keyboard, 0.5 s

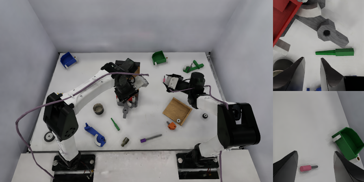R 173 708 518, -79 22 57, 30 -68 67, 43. L -58 711 387, 23 97 12, 48 0 -88, 20. Camera 852, 1 85 53, 100 -1 0

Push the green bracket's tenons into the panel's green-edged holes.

R> d46 f10 w37 k8 e9 j6 x5
